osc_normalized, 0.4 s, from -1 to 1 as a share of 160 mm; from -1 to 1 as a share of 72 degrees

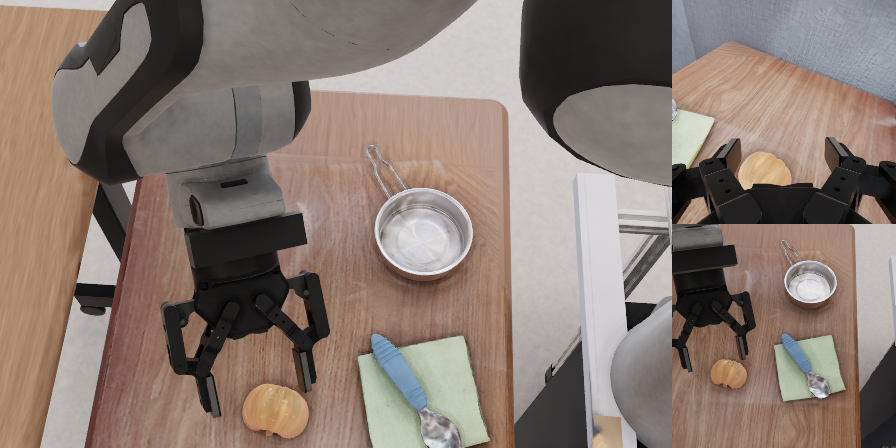R 397 50 71, -22 80 -55, 91 38 18, 74. Camera 317 245 792, 3 -45 -89, -100 -7 0

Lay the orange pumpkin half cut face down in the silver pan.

[0.009, 0.003, 0.002, -0.105, -0.096, 0.168, -0.67]
